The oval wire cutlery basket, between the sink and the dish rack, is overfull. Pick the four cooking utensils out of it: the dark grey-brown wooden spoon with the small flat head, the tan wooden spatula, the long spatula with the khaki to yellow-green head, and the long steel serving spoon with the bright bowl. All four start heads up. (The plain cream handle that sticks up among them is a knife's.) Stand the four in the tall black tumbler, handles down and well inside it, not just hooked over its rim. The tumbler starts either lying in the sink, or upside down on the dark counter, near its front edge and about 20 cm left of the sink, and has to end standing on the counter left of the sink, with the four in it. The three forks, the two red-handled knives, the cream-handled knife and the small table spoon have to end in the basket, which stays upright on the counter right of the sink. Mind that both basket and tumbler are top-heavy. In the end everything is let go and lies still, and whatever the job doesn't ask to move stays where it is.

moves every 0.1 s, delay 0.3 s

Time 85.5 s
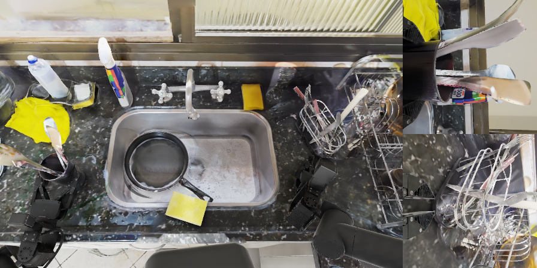C564 R604709327546545576586499448020e630639235 L400687316507500600600501493073e370631210

R504499510
R503498509
R503498508
R502498508
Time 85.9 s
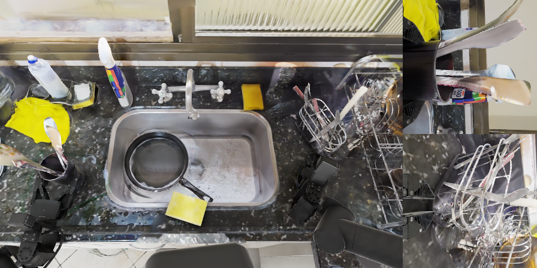C564 R606710330546545576586499448021e630639236 L400687316507500600600501493073e370631210

R502498508
R502498508
R501498506
R499498503
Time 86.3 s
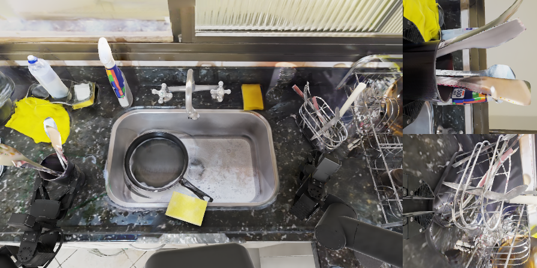C564 R608709332546545576586499448021e630639236 L400687316507500600600501493073e370631210

R498499502
R499499502
R499499502
R498499502
